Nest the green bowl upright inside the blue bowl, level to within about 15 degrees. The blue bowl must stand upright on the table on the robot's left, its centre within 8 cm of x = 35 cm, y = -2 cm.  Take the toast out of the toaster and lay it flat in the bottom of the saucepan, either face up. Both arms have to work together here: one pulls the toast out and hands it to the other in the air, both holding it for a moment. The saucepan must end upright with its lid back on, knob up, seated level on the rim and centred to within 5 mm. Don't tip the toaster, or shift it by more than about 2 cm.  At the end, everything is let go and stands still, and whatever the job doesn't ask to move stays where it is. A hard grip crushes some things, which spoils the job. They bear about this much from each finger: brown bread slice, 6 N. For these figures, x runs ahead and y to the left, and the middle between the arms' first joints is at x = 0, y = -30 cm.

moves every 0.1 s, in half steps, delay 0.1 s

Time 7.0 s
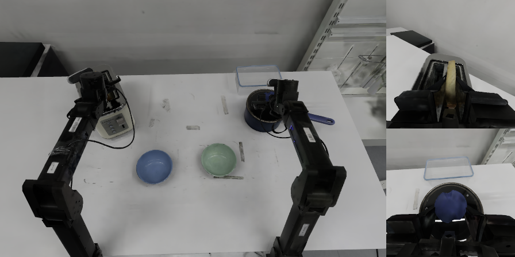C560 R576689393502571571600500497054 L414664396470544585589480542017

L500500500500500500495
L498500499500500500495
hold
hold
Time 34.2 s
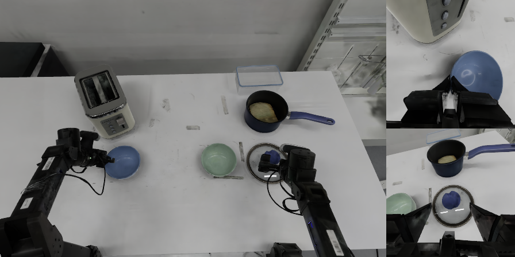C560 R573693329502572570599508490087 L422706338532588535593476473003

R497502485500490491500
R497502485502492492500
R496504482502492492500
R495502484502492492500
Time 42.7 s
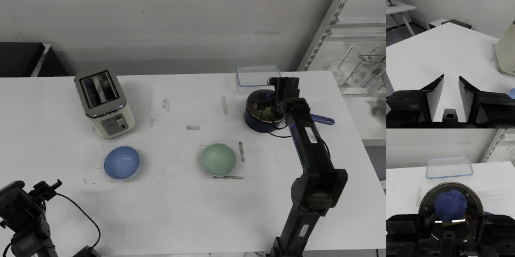C560 R575687390502574568600500497053 L378677302446557562575500566034

R504498514510500499490
R502498513510500499490
R503498511507500499490
R502496508507498499490
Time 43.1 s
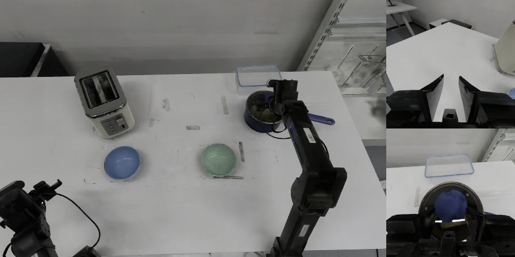C560 R575689391502573569600500497053 L378677302446557562575500566034

R503494506
R503494506
R502494505
R503492504
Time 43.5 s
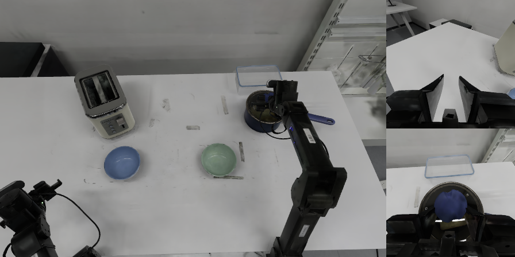C560 R575689391502572569600500497053 L378677302446557562575500566034

R503494504
R503494504
R503494504
R501494503
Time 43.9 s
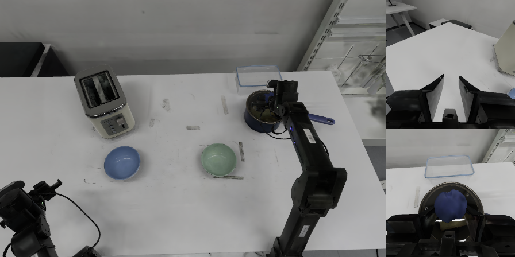C560 R575689391502571570600500498053 L378677302446557562575500566034

R500494504
R501494503
R501494503
R501496503
R499496502
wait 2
R500498500500500500526
R500498500500500500526
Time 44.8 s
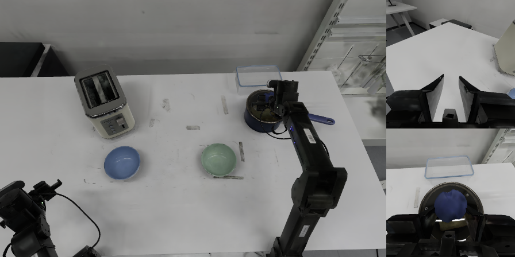C560 R575689392502571571600500498058 L378677302446557562575500566034

R500500500500500500520
R500514496494500499500
R499518493493500501500
R498516495493500501500
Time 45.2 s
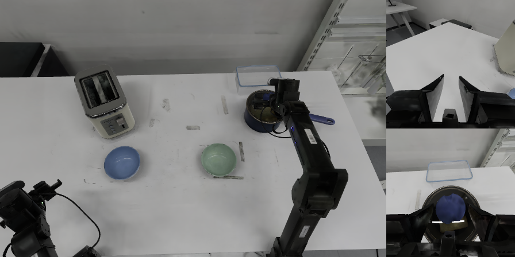C560 R575687392502569572600499498077 L378677302446557562575500566034

R499512497
R496472470
R492428445501498498500
R476432432505494496500
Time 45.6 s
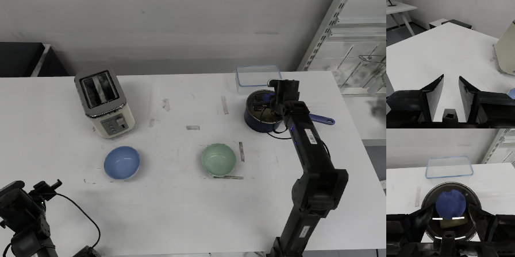C560 R574680386502570572600499499077 L378677302446557562575500566034

R464466432503492495500
R456498435498490492500
R474498460498494495500
R472496464503496495500
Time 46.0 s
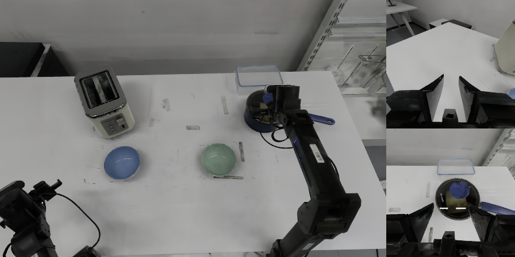C560 R567677375500570571600496504077 L378677302446557562575500566034

R464506453503496495500
R449506444503494495500
R468498466
R470502467504498497500
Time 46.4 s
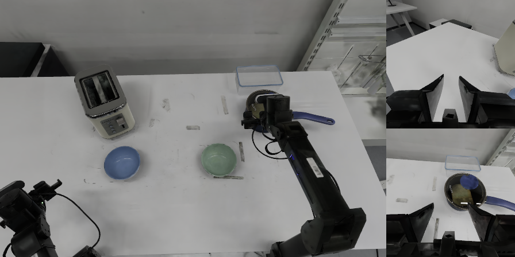C560 R559679367499570572599492509077 L378677302446557562575500566034

R461508458504498497500
R448510449504496497500
R467502468
R469504469504498497500
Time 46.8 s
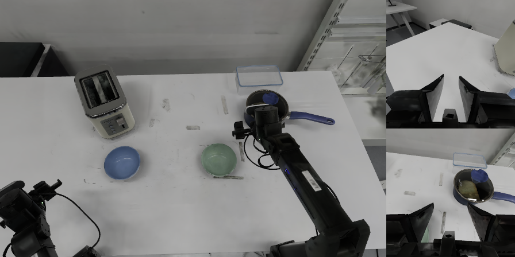C560 R551681359498569572599490512077 L378677302446557562575500566034

R460508460505498496500
R447510450502496496500
R467504468
R470506467504500497500
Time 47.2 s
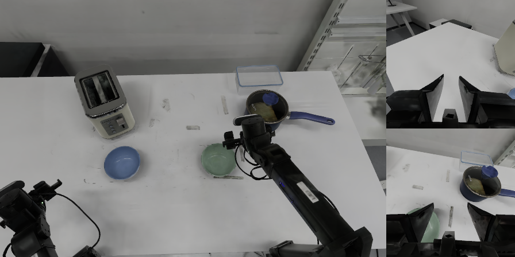C560 R542683351497568573598487516077 L378677302446557562575500566034

R461512458503498495500
R447512450503494495500
R469504469
R469504469503500499500
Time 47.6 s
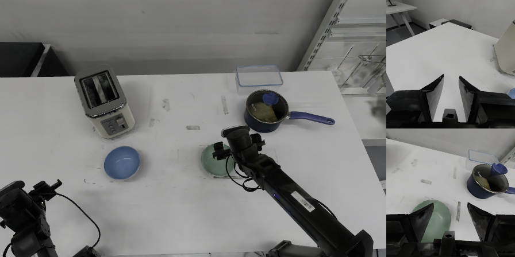C560 R534685344496568573597484520077 L378677302446557562575500566034

R460508460504500497500
R448514449504496497500
R473508467
R474506468502500496460
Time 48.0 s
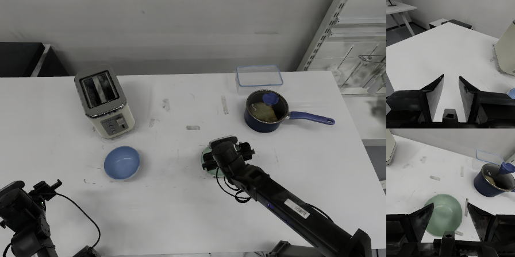C560 R524687336494567574596482523071 L378677302446557562575500566034

R463508459503498495460
R454514452502496496473
R473512467502500496492
R481508473
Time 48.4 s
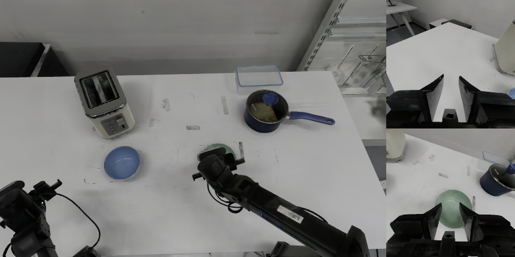C560 R516689330493566575594480527038 L378677302446557562575500566034

R482508474502502496500
R482508474
R488504480501502498500
R491502484
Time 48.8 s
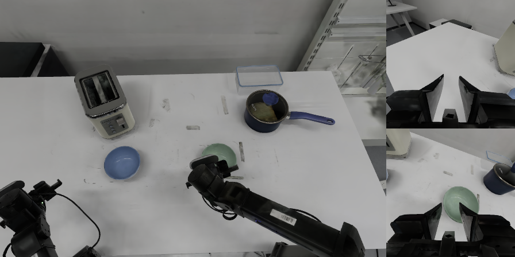C560 R512691324493566575593478528038 L378677302446557562575500566034

R492500489501502498500
R493498492
R495496493503502499500
R494496490
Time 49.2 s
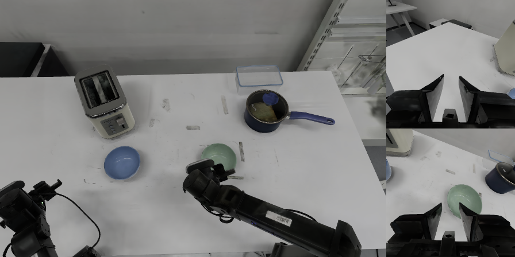C560 R510692322493566574593477529038 L378677302446557562575500566034

R494496490503500499500
R498498495
R503496499
R505496503
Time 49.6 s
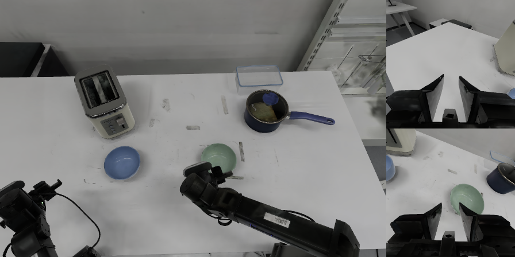C560 R508692321492566575593477530038 L378677302446557562575500566034

R505496503
R505496503
R505496503
R504498502
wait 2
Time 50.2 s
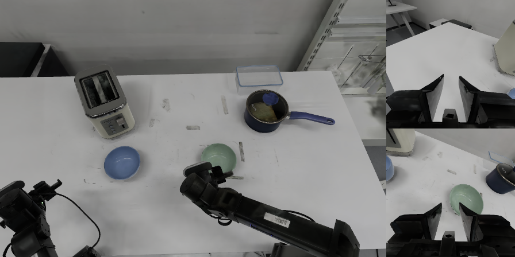C560 R509692321493566575593477529038 L378677302446557562575500566034

hold
R498524517
R494544531
R492544527
R489536524
